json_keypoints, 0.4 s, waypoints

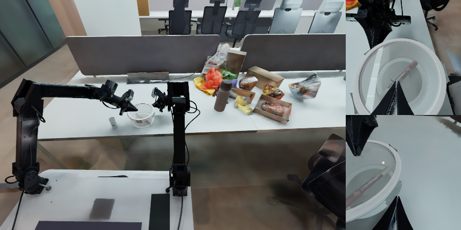R 479 -144 63, 8 87 -49, 100 -8 1, 0. L 407 -49 92, 8 -80 -60, -100 -9 -2, 0. Camera -218 -275 652, 72 0 -69, 1 -100 0
{"right": {"points": [469.5, -247.7, 122.2, 468.8, -142.9, 62.9, 488.8, -144.6, 63.1]}, "left": {"points": [397.5, 46.6, 163.3, 397.5, -50.2, 91.7, 417.4, -48.4, 92.0]}}

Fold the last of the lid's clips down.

{"right": {"points": [480.5, -253.9, 140.9, 479.3, -148.3, 83.0, 499.2, -150.0, 83.1]}, "left": {"points": [396.3, 46.9, 164.0, 396.6, -48.5, 90.5, 416.5, -46.6, 90.8]}}
